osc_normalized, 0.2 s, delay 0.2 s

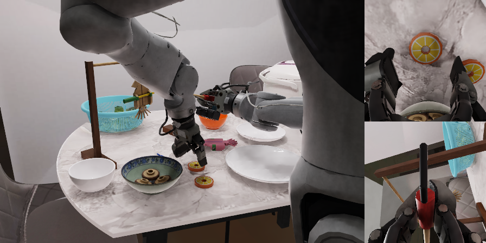R 489 -128 166, 100 5 -1, -2 27 -96, 7. L 366 26 34, -1 -27 -96, -100 0 1, 71. Camera -193 560 407, 71 -63 -32, -66 -75 0

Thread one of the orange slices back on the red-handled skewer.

[0.000, 0.000, 0.000, 0.000, 0.000, 0.000, 1.00, 0.001, -0.013, -0.031, 0.000, 0.000, 0.000, -0.18]
